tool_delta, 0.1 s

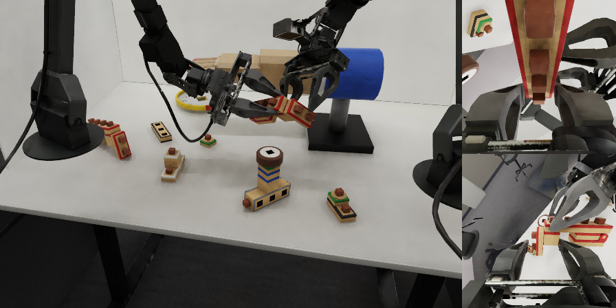R 138 292 676, -37 66 -65, -52 43 74, 64. L 79 286 670, 93 22 -30, 37 -67 64, 31. Camera 476, 0 52 86, 100 0 0

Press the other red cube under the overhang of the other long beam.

R488462479491498509501 L502494501501501499469
